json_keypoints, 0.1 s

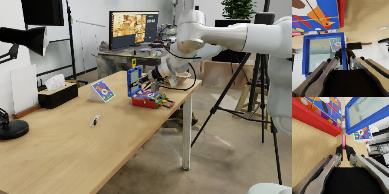R 711 -150 39, 50 69 -52, 71 1 71, 14. L 708 30 108, 87 2 -49, -2 100 0, 11. Camera 121 1120 484, 40 -86 -33, -91 -42 0
{"right": {"points": [650.5, -233.3, 101.3, 698.7, -150.1, 27.5, 722.6, -149.7, 51.3]}, "left": {"points": [603.6, 28.1, 167.5, 707.6, 45.7, 108.2, 708.2, 14.8, 108.2]}}

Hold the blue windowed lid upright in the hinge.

{"right": {"points": [649.8, -229.1, 101.3, 702.7, -145.7, 32.3, 716.9, -145.5, 46.4]}, "left": {"points": [603.5, 28.2, 167.4, 707.5, 40.4, 108.1, 707.9, 20.4, 108.1]}}
